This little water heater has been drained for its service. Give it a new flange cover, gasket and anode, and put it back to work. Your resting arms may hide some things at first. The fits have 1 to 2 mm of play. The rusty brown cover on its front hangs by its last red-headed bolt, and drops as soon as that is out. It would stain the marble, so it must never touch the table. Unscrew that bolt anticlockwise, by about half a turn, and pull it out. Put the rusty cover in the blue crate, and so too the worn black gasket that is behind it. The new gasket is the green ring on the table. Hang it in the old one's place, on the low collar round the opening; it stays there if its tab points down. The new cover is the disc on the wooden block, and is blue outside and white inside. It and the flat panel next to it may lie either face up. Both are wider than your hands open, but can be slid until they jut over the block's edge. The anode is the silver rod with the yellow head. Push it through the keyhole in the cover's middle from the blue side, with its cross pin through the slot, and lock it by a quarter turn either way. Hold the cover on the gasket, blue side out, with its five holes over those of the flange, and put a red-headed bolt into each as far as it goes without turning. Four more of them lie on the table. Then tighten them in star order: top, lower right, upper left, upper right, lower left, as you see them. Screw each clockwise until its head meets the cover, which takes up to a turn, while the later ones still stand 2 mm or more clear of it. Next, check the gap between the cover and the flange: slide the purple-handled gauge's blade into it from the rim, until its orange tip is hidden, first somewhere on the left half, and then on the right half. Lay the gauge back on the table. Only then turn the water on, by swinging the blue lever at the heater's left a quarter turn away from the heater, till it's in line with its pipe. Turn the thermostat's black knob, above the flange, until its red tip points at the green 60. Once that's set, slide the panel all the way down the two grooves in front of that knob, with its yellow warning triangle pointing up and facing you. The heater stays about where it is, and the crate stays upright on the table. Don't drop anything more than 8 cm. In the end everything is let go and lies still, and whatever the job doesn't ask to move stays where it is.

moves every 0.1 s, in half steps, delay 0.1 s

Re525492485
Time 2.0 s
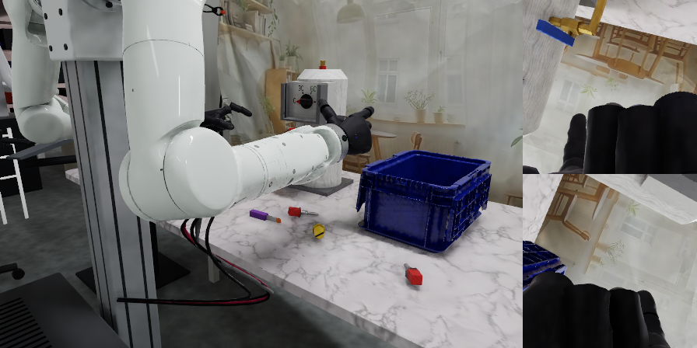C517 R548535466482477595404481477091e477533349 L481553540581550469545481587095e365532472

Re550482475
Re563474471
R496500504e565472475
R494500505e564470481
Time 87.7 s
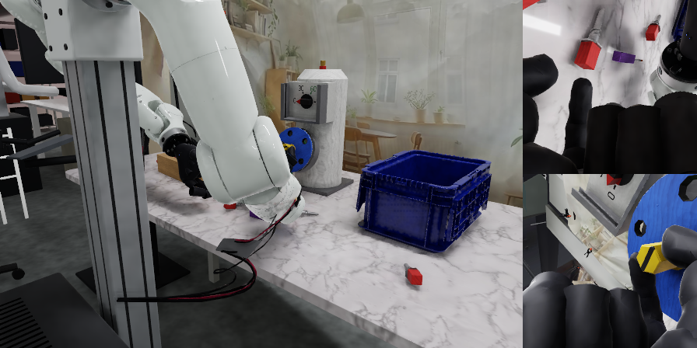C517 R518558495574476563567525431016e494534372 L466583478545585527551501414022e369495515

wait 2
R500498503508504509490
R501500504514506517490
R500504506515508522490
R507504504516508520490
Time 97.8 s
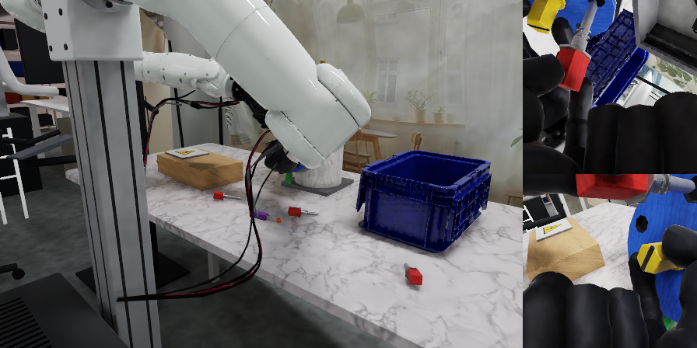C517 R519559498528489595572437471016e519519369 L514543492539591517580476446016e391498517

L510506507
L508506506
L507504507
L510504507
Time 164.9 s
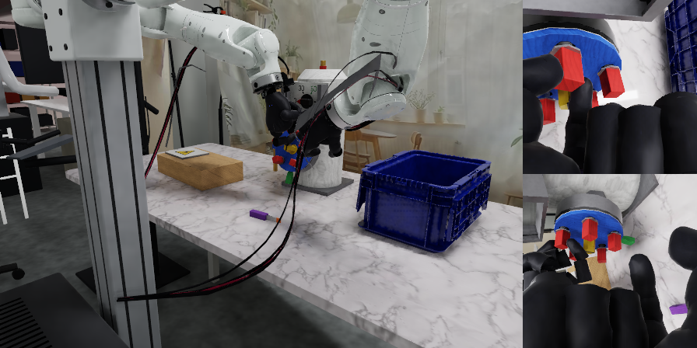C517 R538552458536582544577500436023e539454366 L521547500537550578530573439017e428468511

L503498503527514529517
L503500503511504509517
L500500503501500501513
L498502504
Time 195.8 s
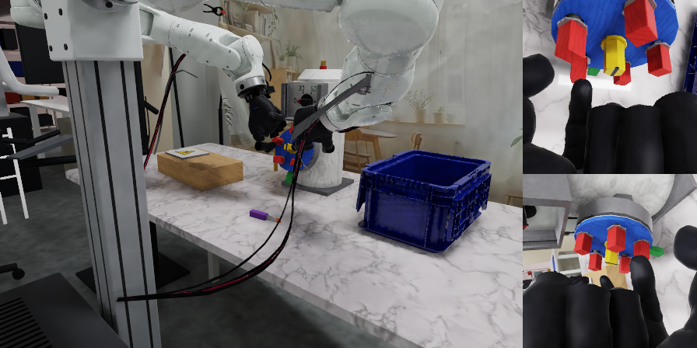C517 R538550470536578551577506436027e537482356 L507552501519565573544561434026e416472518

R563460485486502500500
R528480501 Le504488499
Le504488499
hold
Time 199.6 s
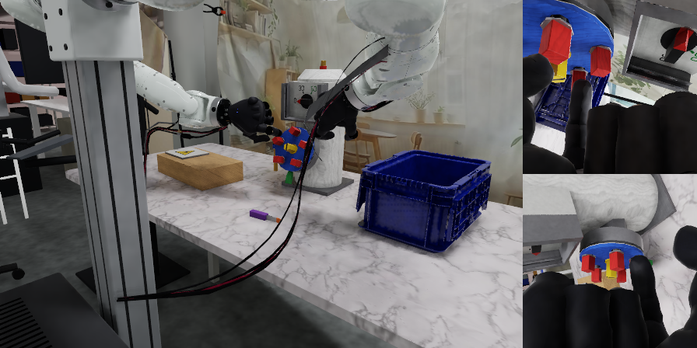C517 R548544467536582544576501435027e537478356 L509550502565568535576449459026e385495518

L494518497489492494500
hold
hold
hold
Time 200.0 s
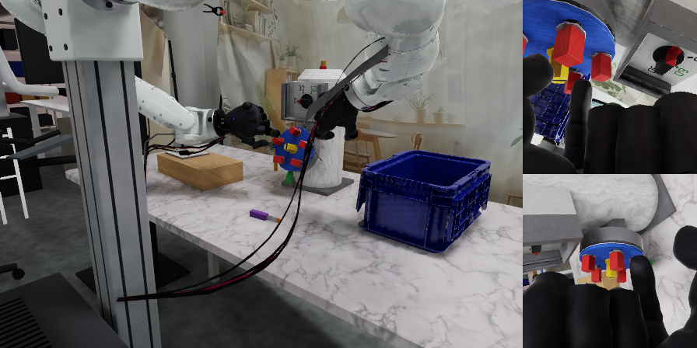C517 R548544467536582544576501435027e537478356 L508552501568566532573440468026e383502514

hold
L508506509499500499500
L515510516
L519512520497498497500
L519510520
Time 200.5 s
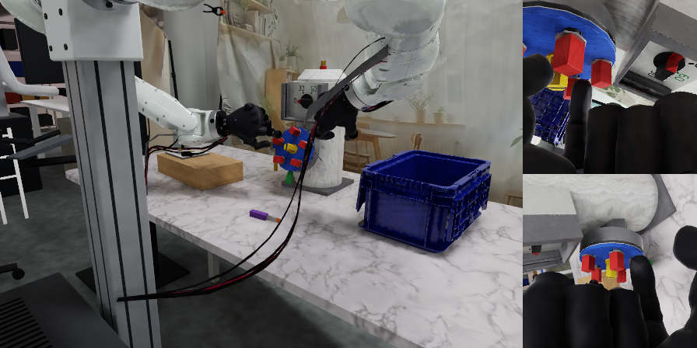C517 R548544467536582544576501435027e537478356 L510553503569565532573439469026e385503514

L512508510500498497472
L504502504500500497472
L501500499500500500488
L501500499500500500488
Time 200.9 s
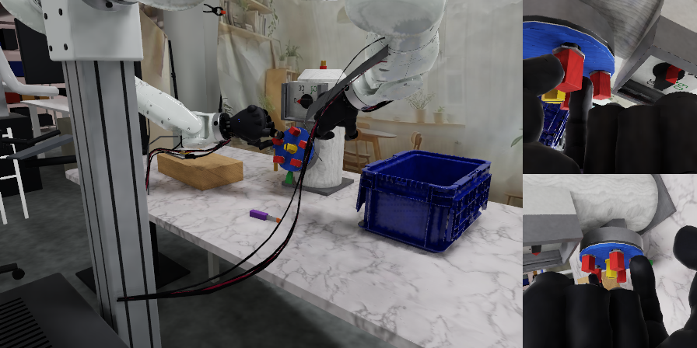C517 R548544467536582544576501435027e537478356 L511554506570564532572437470016e387504513

L501502499500500500488
L501502501518512522490
L503502503537520545490
L501500504545524554490
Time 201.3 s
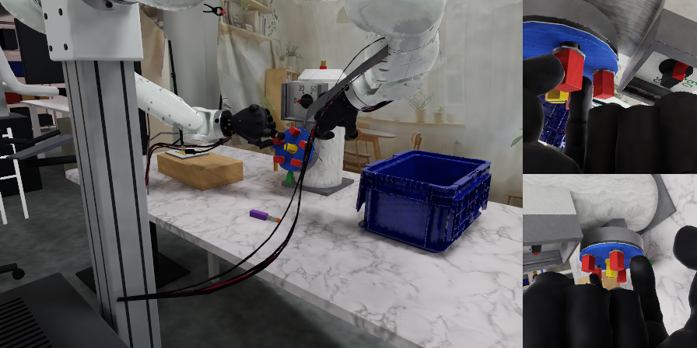C517 R548544467536582544576501435027e537478356 L512554505565568534576448461016e388501515

L498500504545524554490
L498500504546526553490
L501500504546526553490
L501498504546526553490
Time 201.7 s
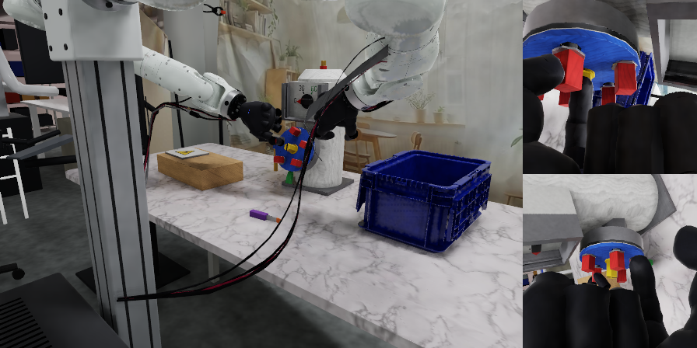C517 R548544467536582544576501435027e537478356 L512555506544577547578494437016e394487520

L503498503548526554490e579452497
L503498503546526553490e591454486
L504498502545524551490
L504500502546526553490
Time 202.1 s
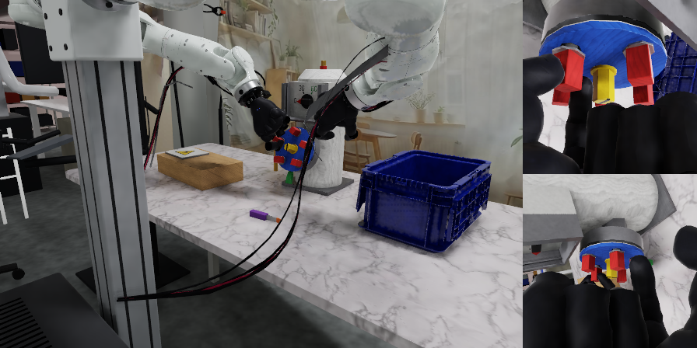C517 R548544467536582544576501435027e537478356 L512555506525571565558543431016e410477519

L504500502548526554490
L504500502529516531518
L503500500510506507518
L500500500500500500514
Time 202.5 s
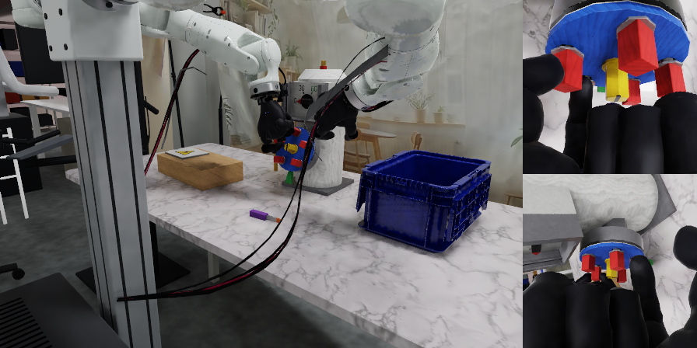C517 R548544467536582544576501435027e537478356 L512555506517560579533572439020e428468512

hold
hold
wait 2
L488492487
L476486471
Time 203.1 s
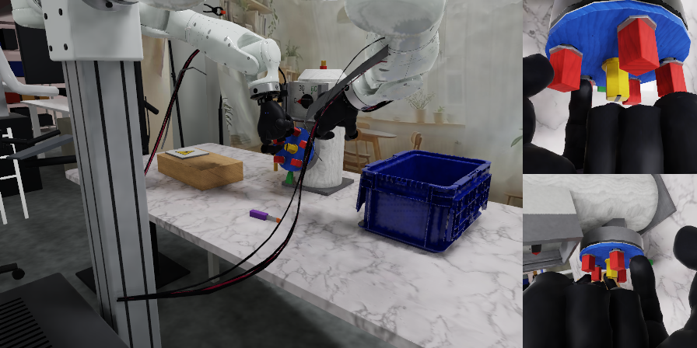C517 R548544467536582544576501435027e537478356 L512555506516559579533572439026e426468513

L477488472478488474500e434504537
L486492483457476448500e384532554
L486498505448470439500
L487504501444470440500
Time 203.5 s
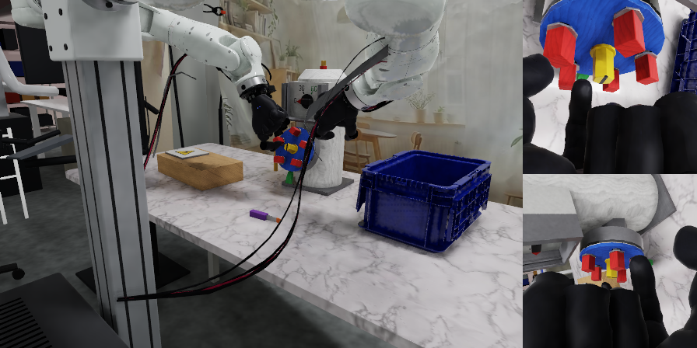C517 R548544467536582544576501435027e537478356 L510552501525568569555549432026e413471518

L489508502445468442500
L490510504447468440500
L489512502445470442500
L487514501445470442500
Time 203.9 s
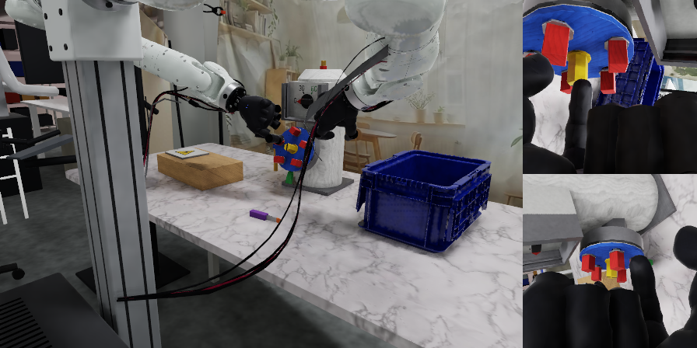C517 R548544467536582544576501435027e537478356 L510551501546575547578491438026e392486521

L490516504447470443500
L490518501447470443500e473600454
L493518501469482466500e487568466
L494518497489494491500
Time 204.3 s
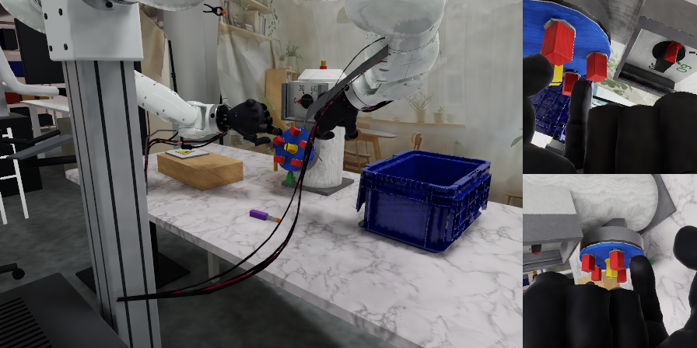C517 R548544467536582544576501435027e537478356 L509552502568566533574442465026e384500515

hold
L501496501
hold
hold
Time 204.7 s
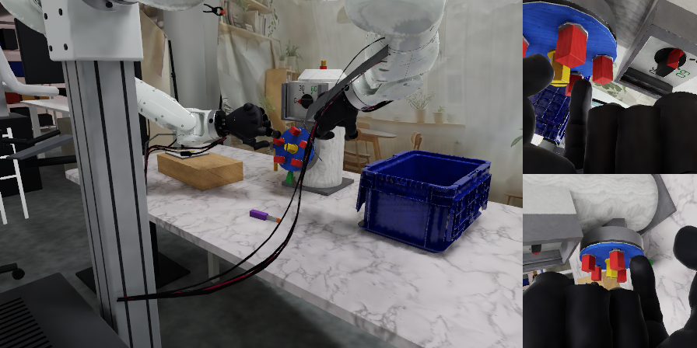C517 R548544467536582544576501435027e537478356 L508553502568565532573440468026e384503513

hold
L508502509499498499500
L515506516496498496500
L519510520496498496500
L519514523496496496500
L512508516497498497472
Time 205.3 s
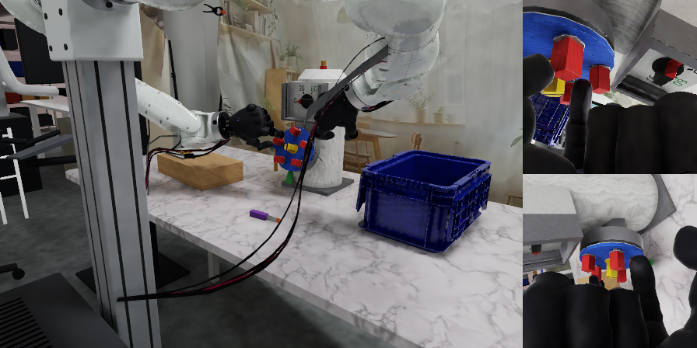C517 R548544467536582544576501435028e537478356 L511554505570564531571437470026e386505513

L503506506500498500472
L499502501501500501488
L499502501500500500488
L499502501500500500488
